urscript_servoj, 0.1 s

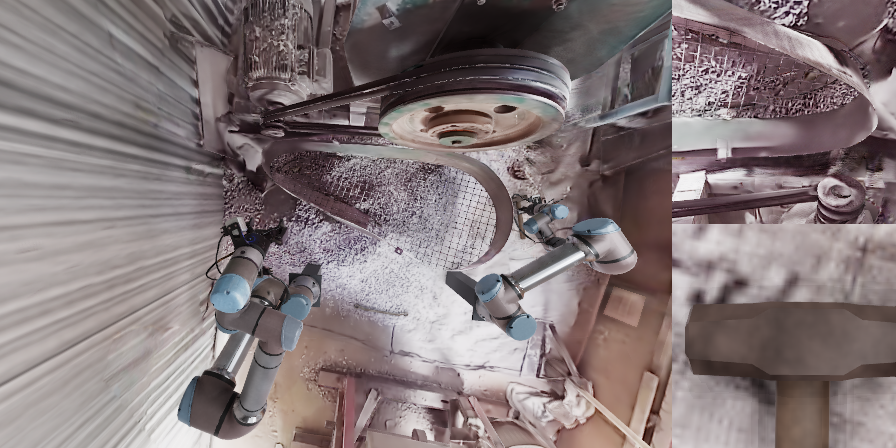R joints 40 -8 91 -174 -90 114, 468 -800 70, 0 0 -100, 29 -96 0, 50. L joints 72 -126 111 -102 -80 -15, 374 516 926, 49 2 -87, 0 100 2, 88. Camera 452 265 1723, -9 4 -99, 7 -100 -5
servoj([0.7028, -0.1401, 1.5890, -3.0302, -1.5651, 1.9914]) # right
rq_move(111) # right
servoj([1.2588, -2.2017, 1.9357, -1.7741, -1.4044, -0.2597]) # left
rq_move(0) # left

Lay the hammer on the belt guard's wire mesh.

servoj([0.7028, -0.1468, 1.5952, -3.0291, -1.5651, 1.9915]) # right
rq_move(225) # right
